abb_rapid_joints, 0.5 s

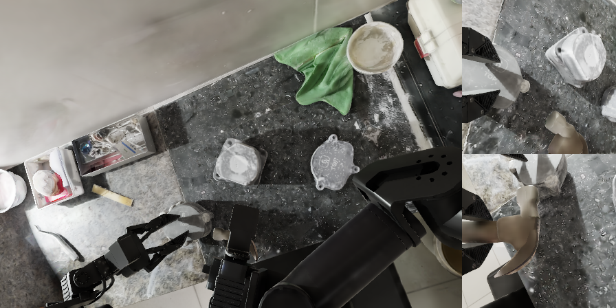R joints -46 -12 105 -121 -136 -52 -73, 138 134 115, -8 27 -96, -52 -83 -19, 28. L joints 28 27 11 -115 -23 9 -75, 255 236 79, 14 -57 -81, -97 -24 0, 36. Camera 284 -101 858, 12 20 -97, -32 -92 -23
T_ROB_R: MoveAbsJ [-45.8,-12.3,105.4,-121.5,-135.9,-52.4,-72.9], vmax, fine, tool0;
T_ROB_R: g_MoveTo 28.0;
T_ROB_L: MoveAbsJ [28.4,27.1,11.1,-115.1,-22.5,8.6,-74.8], vmax, fine, tool0;
T_ROB_L: g_MoveTo 36.5;

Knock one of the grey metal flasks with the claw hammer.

T_ROB_R: g_MoveTo 0.0;
T_ROB_L: MoveAbsJ [27.6,27.0,10.3,-113.1,-22.8,7.5,-73.9], vmax, fine, tool0;
T_ROB_L: g_MoveTo 36.2;
